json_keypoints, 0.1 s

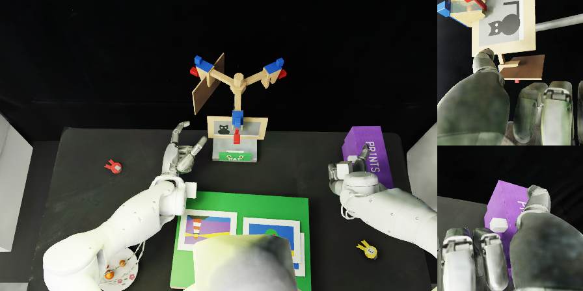R 562 -338 160, 99 -10 -10, 6 -31 95, 95, tips -62 -44 199, -61 -154 198, -22 -77 99, -1 -79 92, 17 -86 81. L 607 122 174, 61 -78 13, 73 48 -49, 95, tips -60 47 197, -64 158 196, -20 76 100, 0 78 94, 19 84 83. Camera 49 44 1232, 45 1 -90, 2 -100 -1
{"right": {"points": [443.3, -325.2, 172.0, 558.4, -319.5, 105.4, 565.7, -355.7, 214.3], "thumb": [-61.6, -44.4, 199.2], "index": [-61.2, -154.5, 198.1], "middle": [-21.6, -77.0, 99.4], "ring": [-1.3, -79.3, 92.0], "little": [16.6, -85.6, 80.6]}, "left": {"points": [534.3, 215.9, 157.6, 649.0, 149.5, 145.4, 565.4, 94.4, 202.0], "thumb": [-60.4, 47.0, 197.2], "index": [-63.9, 158.4, 196.2], "middle": [-20.4, 76.0, 99.9], "ring": [-0.1, 77.5, 93.8], "little": [18.7, 84.5, 83.0]}}

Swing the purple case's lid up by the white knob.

{"right": {"points": [443.3, -334.3, 179.3, 559.5, -326.5, 114.8, 565.3, -364.5, 223.2]}}
